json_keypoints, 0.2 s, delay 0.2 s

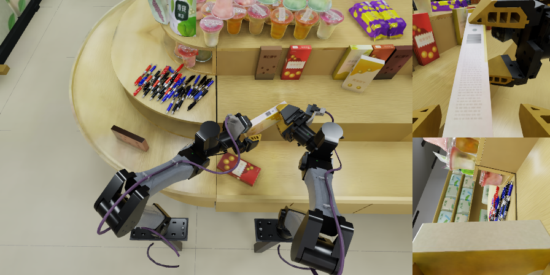R 325 -191 273, 79 61 -1, 13 -18 -98, 75. L 275 -99 259, 47 -88 -8, -88 -47 -5, 60. Camera -162 34 944, 51 3 -86, 1 -100 -2
{"right": {"points": [230.2, -264.4, 274.0, 319.0, -182.2, 318.9, 330.9, -199.4, 226.2]}, "left": {"points": [218.3, 6.8, 268.4, 239.7, -117.3, 256.7, 310.1, -79.8, 260.5]}}

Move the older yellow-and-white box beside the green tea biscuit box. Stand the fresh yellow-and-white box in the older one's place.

{"right": {"points": [230.2, -264.4, 274.0, 320.5, -184.3, 307.4, 329.5, -197.3, 237.7]}, "left": {"points": [219.7, 8.3, 267.8, 242.0, -115.7, 255.4, 312.8, -77.1, 259.1]}}
